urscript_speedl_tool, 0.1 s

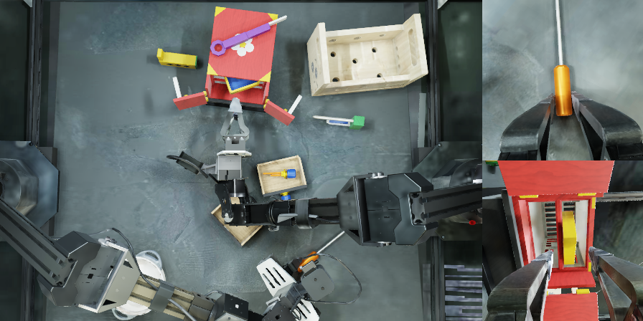R 3 847 161, -3 0 100, 0 -100 0, 35. L 142 934 -161, 49 78 39, 62 -1 -78, 17. Camera 952, 2 100 7, 100 -2 0

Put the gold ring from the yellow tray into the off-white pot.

speedl(in_tool([0.004, 0.003, 0.000, 0.00, 0.00, 0.00]), a=5) # right
rq_move(109) # right
speedl(in_tool([-0.005, 0.000, 0.003, 0.00, 0.00, 0.00]), a=5) # left
rq_move(103) # left
